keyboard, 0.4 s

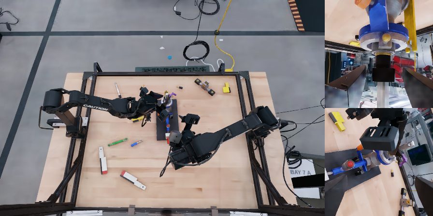R 51 809 278, -37 54 76, 34 -68 65, 77. L -7 867 425, 66 51 55, -63 -2 78, 40. Camera 1023, -2 92 40, 100 2 0

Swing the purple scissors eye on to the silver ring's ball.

R> d7 f34 w41 k12 q3 l12 x16 L> a21 r15 s16 k1 z7
